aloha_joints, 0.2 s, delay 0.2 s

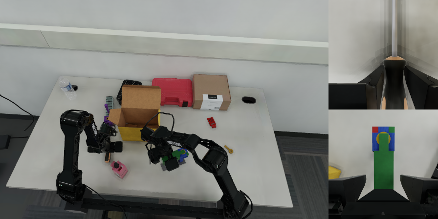R joints 57 125 82 -55 13 -58, 229 -56 168, 10 -24 -97, -90 -43 1, 62. L joints -8 134 35 22 -5 -14, 283 304 18, 25 4 -97, 12 -99 -1, 24. Camera -138 -41 1136, 55 3 -84, 9 -100 2
[-0.148, 2.338, 0.615, 0.387, -0.085, -0.252, 0.30, 0.995, 2.186, 1.438, -0.965, 0.219, -1.011, 0.78]

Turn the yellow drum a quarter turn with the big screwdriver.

[-0.148, 2.339, 0.612, 0.392, -0.085, -0.252, 0.00, 0.998, 2.172, 1.458, -0.999, 0.215, -1.004, 0.78]
